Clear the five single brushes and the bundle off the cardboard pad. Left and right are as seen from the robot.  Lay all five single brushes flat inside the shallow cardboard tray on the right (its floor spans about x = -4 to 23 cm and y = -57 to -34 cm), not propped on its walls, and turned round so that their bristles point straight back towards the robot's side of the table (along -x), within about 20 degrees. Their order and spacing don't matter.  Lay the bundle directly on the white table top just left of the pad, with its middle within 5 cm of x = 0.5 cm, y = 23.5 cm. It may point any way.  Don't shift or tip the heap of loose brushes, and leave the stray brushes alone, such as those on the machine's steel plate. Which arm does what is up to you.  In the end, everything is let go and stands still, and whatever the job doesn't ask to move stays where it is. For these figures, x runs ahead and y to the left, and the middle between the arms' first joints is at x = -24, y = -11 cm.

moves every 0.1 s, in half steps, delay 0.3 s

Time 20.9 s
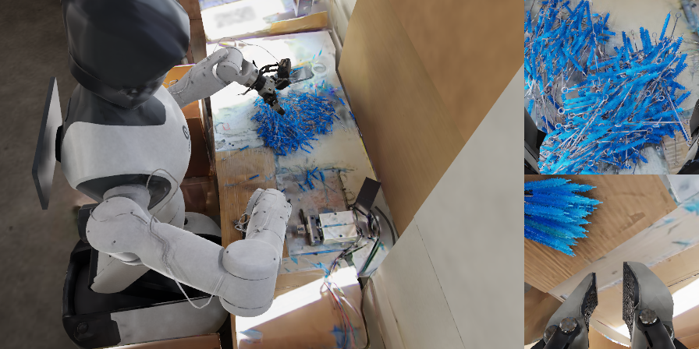C557 R505785371500600500591500459019e496672311 L525756497580559490486501401120e405747479

R506500590499420498500
R506500592499420498500e510520576
R506502592499420498500e506528571
R503502593502422499500
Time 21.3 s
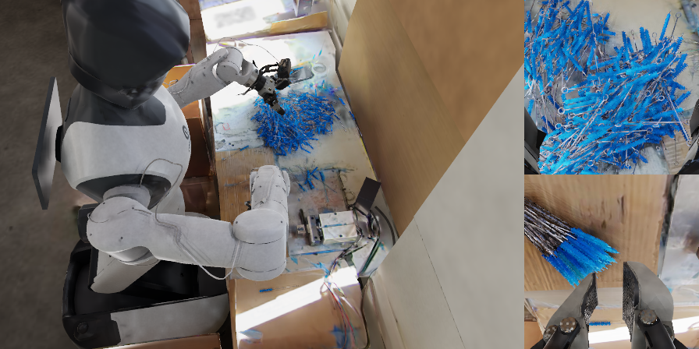C557 R506785390499600500598501518019e500674328 L525756497580559490486501401120e405747479

R504502593502422499500
R506502590500422500500
R504512582500432500500
R503520574500440500500
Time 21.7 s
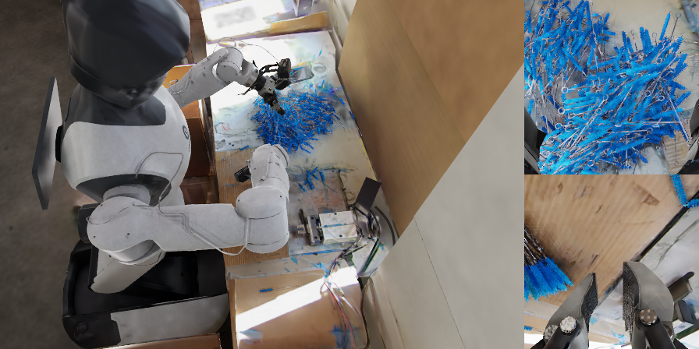C557 R507785408500600500572500570019e501678343 L525756497580559490486501401120e405747479

R500540550500460500500
R499554532500478500500e486528546
R497548509501492502500e488506537
R504530499
